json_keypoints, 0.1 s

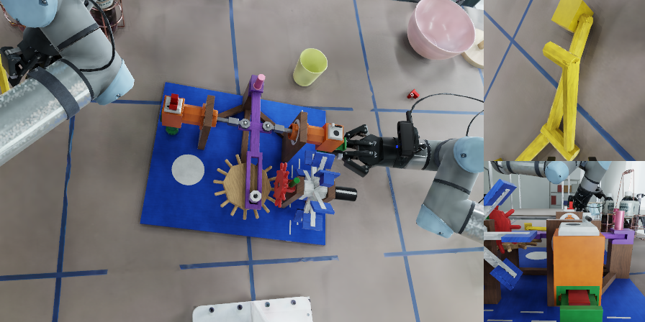R 463 -222 53, 17 96 -24, 99 -17 1, 20. L 600 471 97, -27 54 -80, 51 -62 -60, 34. Camera 152 199 850, 32 -22 -92, -8 -98 20
{"right": {"points": [442.7, -336.6, 81.1, 443.2, -218.4, 52.6, 482.4, -225.1, 53.1]}, "left": {"points": [632.2, 406.0, 192.4, 613.4, 454.2, 80.9, 585.9, 487.6, 112.9]}}

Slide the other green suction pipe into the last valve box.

{"right": {"points": [445.6, -321.6, 82.2, 455.5, -205.3, 52.8, 475.8, -208.7, 53.1]}, "left": {"points": [632.1, 406.1, 192.5, 613.4, 454.3, 80.9, 585.8, 487.7, 113.0]}}
